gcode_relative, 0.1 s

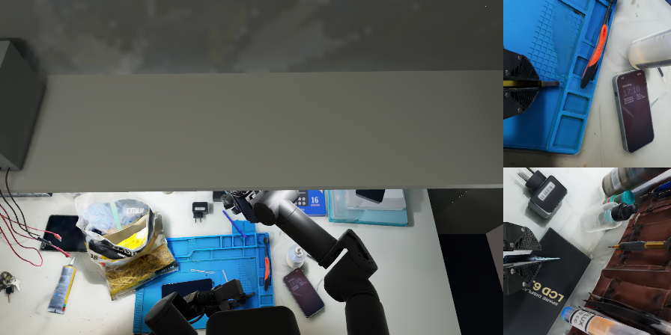R 578 73 67, 46 34 -82, 59 -81 0, 15. L 243 32 23, 19 -54 -82, -94 -34 0, 11. Camera 60 -8 1296, 45 0 -89, -1 -100 -1

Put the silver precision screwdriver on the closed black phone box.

T1 G91 G1 X12.5 Y1.0 Z-3.7 A-0.1 B0.0 C-0.7 S0.0
T2 G91 G1 X0.3 Y0.0 Z-0.2 A0.0 B-0.2 C0.0 S25.1
